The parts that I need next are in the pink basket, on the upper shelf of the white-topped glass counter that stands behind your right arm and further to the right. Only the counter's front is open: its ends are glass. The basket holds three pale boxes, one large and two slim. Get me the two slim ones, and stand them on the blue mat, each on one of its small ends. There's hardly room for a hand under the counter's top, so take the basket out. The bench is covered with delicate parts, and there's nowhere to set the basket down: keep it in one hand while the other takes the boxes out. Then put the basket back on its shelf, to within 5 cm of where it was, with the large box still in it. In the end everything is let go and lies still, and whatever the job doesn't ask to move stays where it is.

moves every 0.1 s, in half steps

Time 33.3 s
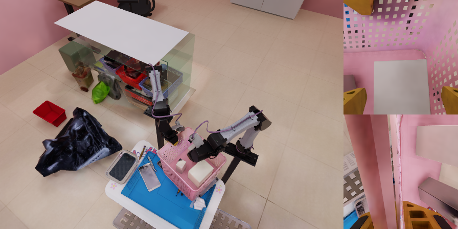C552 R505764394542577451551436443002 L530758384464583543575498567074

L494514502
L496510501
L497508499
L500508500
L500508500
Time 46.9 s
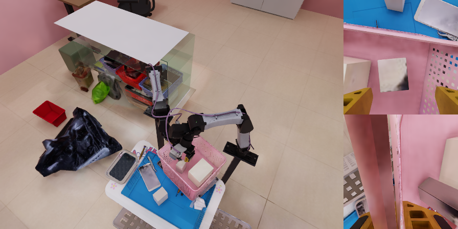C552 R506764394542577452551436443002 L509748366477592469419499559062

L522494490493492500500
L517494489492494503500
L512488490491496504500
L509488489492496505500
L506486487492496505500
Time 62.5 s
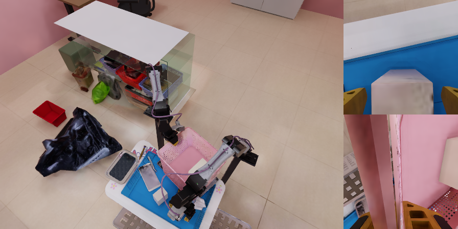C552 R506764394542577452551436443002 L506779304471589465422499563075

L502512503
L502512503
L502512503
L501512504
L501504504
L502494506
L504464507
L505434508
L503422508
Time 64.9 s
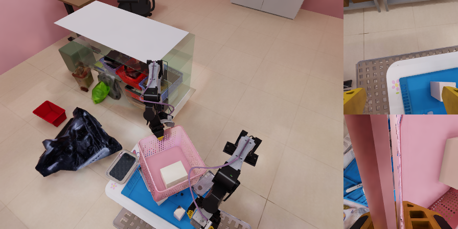C552 R482741390522576438529435430002 L525734284462577449421500561075

R404508518501552502498 L514430488484508513500
R403512523501552502498 L502436499485508510500
R403510530501552502498 L497438507487506509500
R404506532499552503498 L496440508488506510500
R407506537501552504498 L496442508488504510500
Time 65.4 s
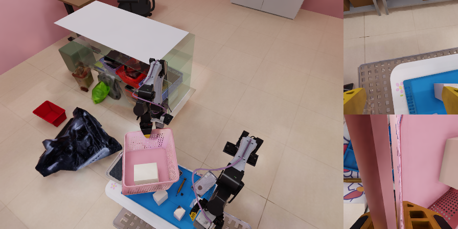C552 R464741394502575434506434425002 L527732283460576449422500562075

R409508543502554503498 L498444508489504509500
R409510548502554503498 L500446507488502508500
R410510552502556503498 L500446507488502508500
R409510555502556503498 L500446507488502508500
R410510557502556503498 L500446507488502508500
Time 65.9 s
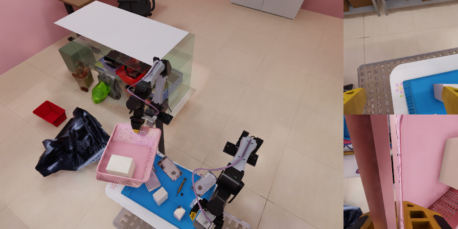C552 R448741402482575437483434427002 L526732283459576449422500562075

R410510557502558503498 L500446507488502508500
R411510558503558505498 L500446507488502508500
R413510560503558505498 L500450507490502507500
R412510563503558505498 L498464504492502505500
R413512567502558506498 L497484502
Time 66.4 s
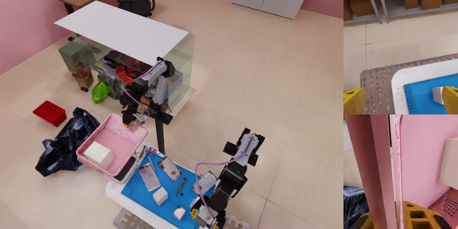C552 R432741412463576446460435435002 L527724283456571445422501563075

R415514571502560506498 L496504501
R419516573502560506498 L497510499
R420512572501558509498 L497512499
R421512576502558511498 L497512499
R422512578500558512498 L496512501
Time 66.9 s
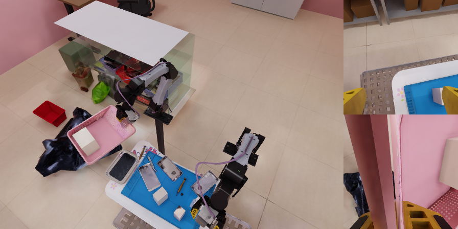C552 R421744423451578460442437448002 L527724283456571445422501563075

R424512581500560512498 L497512502
R426510584502560513498 L497512502
R430510587502560513498 L498512501
R435512591504560514498 L498512501
R440514595504562514498 L498512501
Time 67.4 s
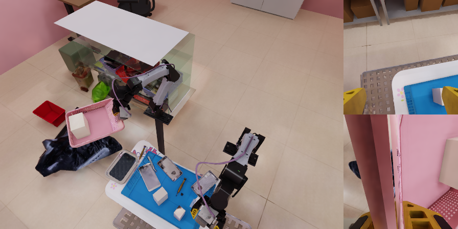C552 R409748439440578479428437471002 L527724283456571444422501563075

R442516598506562513498 L498512501
R447516602508562512498 L498512501
R451516604508564512498 L498512501
R456520608509564511498 L497512502
R460522610509564511498 L497512502
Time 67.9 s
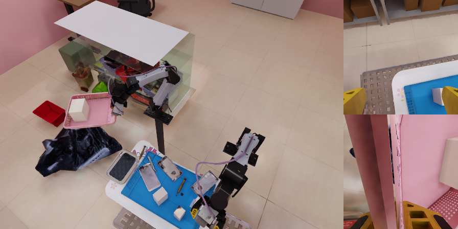C552 R403751454437577497423437493002 L527724283456571444422501563075

R465522614511564509498 L497512502
R469522614513566508498 L498512501
R473520616514566510498 L498512501
R479522617514566510498 L498512501
R485522620515566509498 L498512501
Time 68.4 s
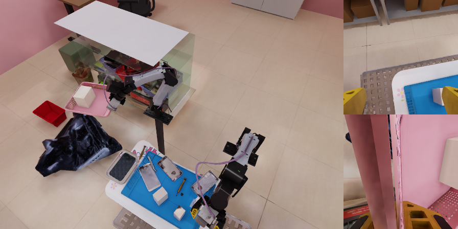C552 R398756473441578520425437520002 L527724283456571444422501563075

R491522621517566508498 L498512501
R497522622519566507498 L500512500
R502522623519568507498 L500512500
R510520620520566506498 L500510500
R514516613519560504498 L498510501
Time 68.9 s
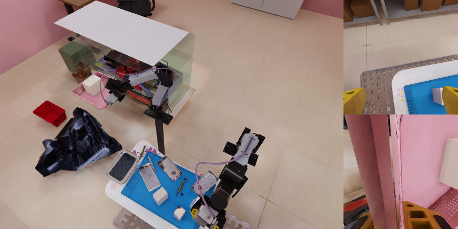C552 R397761488449578536434438541002 L527724283456571445422501563075

R516512597521552503498 L498510501
R517508584521546503498 L498510501
R516506576522540500498 L500508500
R517504570522536500498 L499506498
R520502566522534500498 L499506498
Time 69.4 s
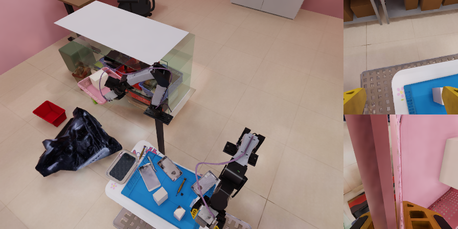C552 R398764499458578546443438554002 L527724283456571445422501563076

R519498562522532500498 L498506501
R517496556522528500498 L498506501
R517498556523528499498 L498506501
R519498554522528497498 L499506498
R521496558522528497498 L499506498
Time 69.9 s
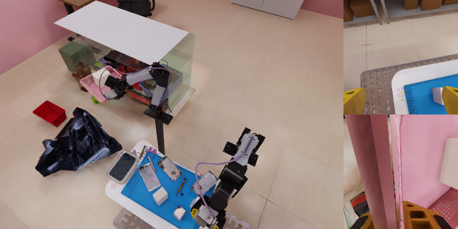C552 R398765502460578548447438557002 L527724283456571445422501563075

R521496553522526497498 L499506498
R519492550525524498498 L498506501
R516492542525520498498 L497506499
R515492541522520497498 L499506498
R516492539522520497498 L499506498
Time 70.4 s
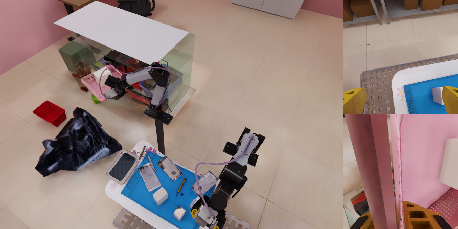C552 R399765504461578549449437559002 L527724283456571445422501563076

R518494538522520497498 L499506498
R518492538522518497498 L498506501
R518492538524518496498 L500506500
R518492538524518496498 L500506500
R519492540524518496498 L500506500
R518492538524518496498 L498506501
R518492538524518496498 L497506499
R519492540524518496498 L499506498
R518492538524518496498 L499504498
R518492538524518496498 L499504498
R518492538524518496498 L499504498
R518492538524518496498 L499504498
R518494538524518496498 L499504498
R518494538521518496498 L499504498
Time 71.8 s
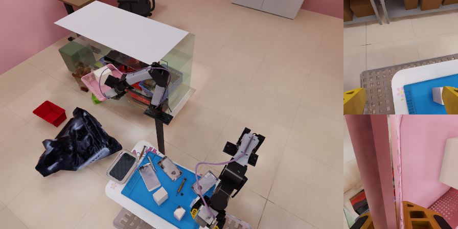C552 R398765505462577552450436558002 L527724283456571445422501563076

R519496533518516495498 L499504498
R519498528516514495498 L499504498
R519498528516514495498 L499504498
R519498528516514495498 L499504498
R519496528516514495498 L499504498
R519496528517514496498 L499504498
R519496528517514496498 L499504498
R521498536517518496498 L499504498
R524500544516522495498 L500504500
R533504565517532493498 L499504498
R538506580517540493498 L500504500
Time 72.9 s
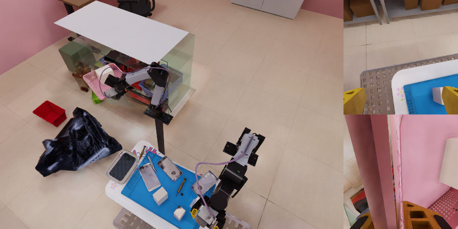C552 R399766509465577554453436561002 L527724283456571445422501563076

R545506597518548495498 L499504498
R550502606518554495498 L499504498
R553498609519556497498 L499504498
R554494608519556497498 L499504498
R552486605519554497498 L499504498
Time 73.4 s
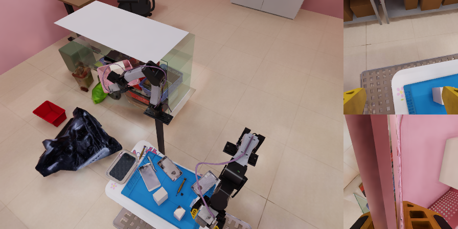C552 R407771525483578560470438572002 L527724283456571445422501563076

R552482605522552497498 L499504498
R557482604521552496498 L499504498
R564484601522552493498 L500504500
R569486598519552490498 L500504500
R572488594518552488498 L500504500
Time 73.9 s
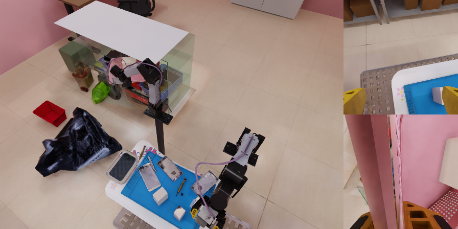C552 R415773542499577563491437577002 L527724283456571445422501563076

R573488593518552488498 L500504500
R575490592519552485498 L499504498
R577490591518552483498 L499504498
R577490591517552482498 L500504500
R574490590516552480498
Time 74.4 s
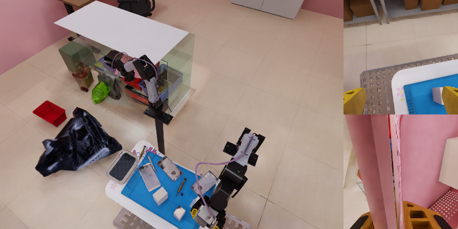C552 R423775559515576563513436575002 L527724283456571445422501563076

R574490588513550477498 L499504498
R574494583511548476498 L499504498
R573496579510548475498
R574500569508542473498 L499504498
R572506558506536472498
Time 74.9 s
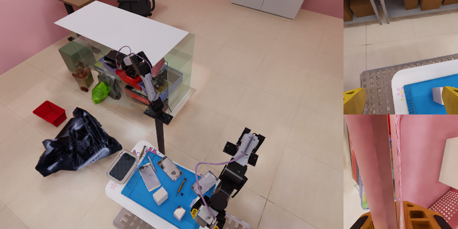C552 R428778577528576559531435569002 L527724283456571445422501563076

R569514536503528472498 L500504500
R565518522500520471498
R557522503497514471498
R551522493494510473498
R543522486493508476498
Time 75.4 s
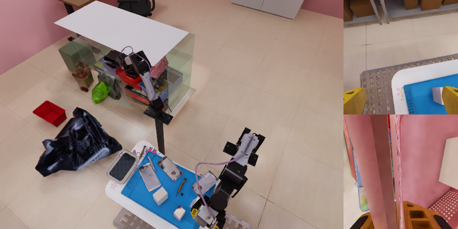C552 R431783581533577555534436569002 L527724283456571445422501563076

R542530480489506476498
R542536477486506476498
R542544473485504477498
R542544473485504477498
R542544473485504477498
R542546473484504475540
R542546473484504475540
R540542469481504479533
R534530468483502482509
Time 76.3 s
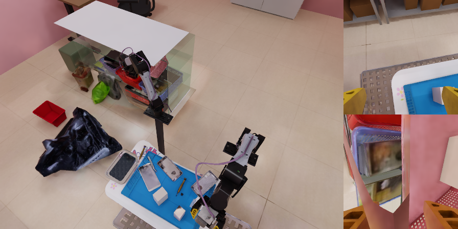C552 R432785582536576555533435568046 L527725283456571445422501563076

R533526466483502482505
R533526466483502482500
R533526466482502483500
R533528466482502483500
R530518461483502482500
R526510456483502482500
R519490442483502482500
R514468431483502482500
R505450417485502481500
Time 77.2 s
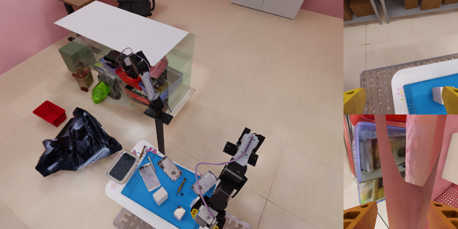C552 R432784578538576553532436570049 L527725283456571445422501563076

R496430414490502485500
R491424413491502487500
R492428412493504486500
R497436408492504484500
R499442405492506484500
